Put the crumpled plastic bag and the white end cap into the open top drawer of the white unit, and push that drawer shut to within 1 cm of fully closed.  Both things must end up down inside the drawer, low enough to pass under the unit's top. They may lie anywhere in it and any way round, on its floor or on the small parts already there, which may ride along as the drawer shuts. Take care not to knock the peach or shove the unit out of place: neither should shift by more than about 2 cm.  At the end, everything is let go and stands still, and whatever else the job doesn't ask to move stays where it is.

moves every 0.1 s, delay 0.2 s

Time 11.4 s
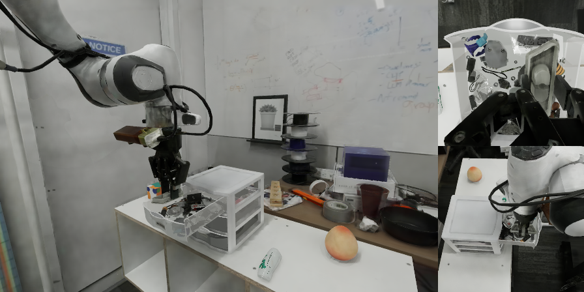C511 R463555382499600498423501564034e403428300

R504509506
R504505506503501499490
R503504506503501499490
R502504505
R501505503501500500514
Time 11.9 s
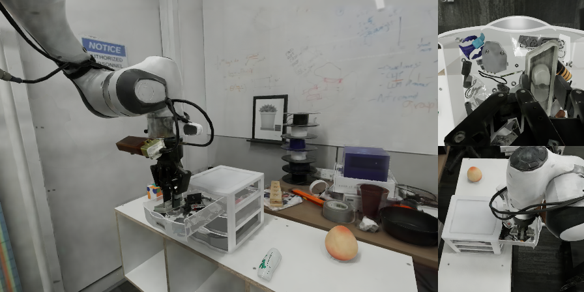C511 R464560383500600498423501564034e405430303

R500504502501500500511
R499502501501500500511
R499501500501500500506
hold
hold
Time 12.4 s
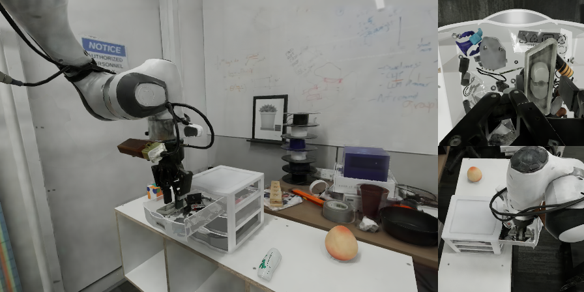C511 R465561384501600500424501565045e405430304

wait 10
R502486499
R505473498
R517456493
R527443488498499501500
R541439482497498502500
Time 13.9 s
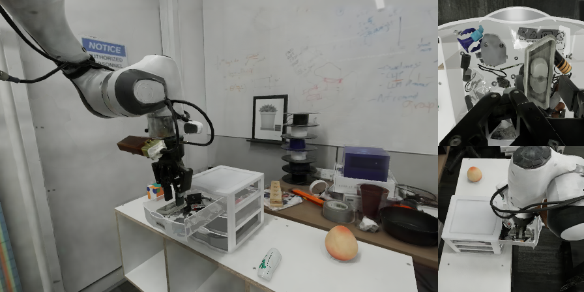C511 R466558384502600501424500565045e405429302

R552441479497497502500
R562453476497497502500
R568464476497497502500
R572485478497496502506
R575501480497496502506
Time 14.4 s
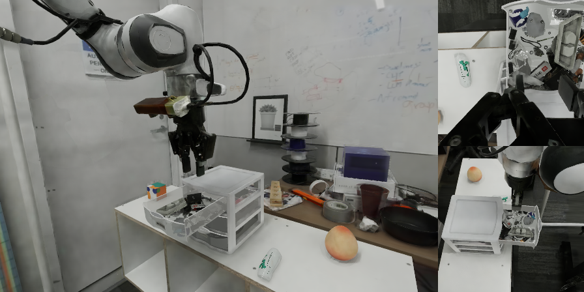C511 R482536377502600502422500563045e405427295

R574524484496496503506
R572541487496495503500
R563558493496495503505
R557568497496496502500
R546576504497496501500
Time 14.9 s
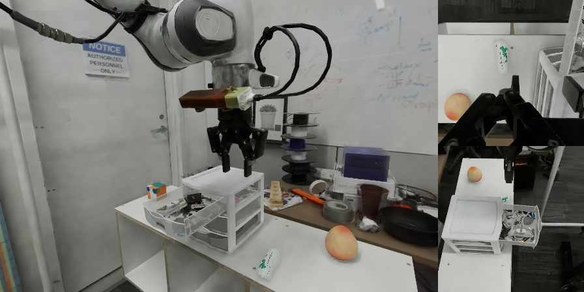C511 R507538367501600502419499559054e414432299

R537581507498497500500
R529581510498497500500
R523579510
R518565510
R515553509
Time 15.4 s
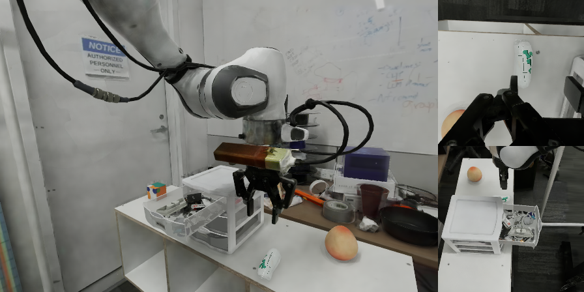C511 R520565365499600500417499556057e428444309

R513532509
R511517508
R509507508
R507504507
R505505506
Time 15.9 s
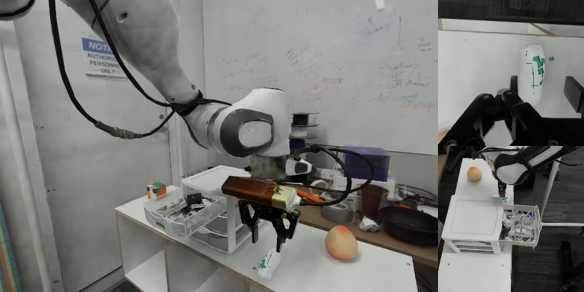C511 R522580366499600499417500556057e435453314

R504506504
R502506502
R501504501
hold
hold
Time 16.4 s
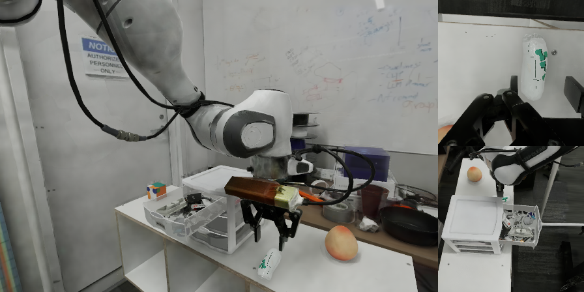C511 R524581368500600500417500555057e436455315

R498498499
R498498498
R497498498
R498498498
R498498498
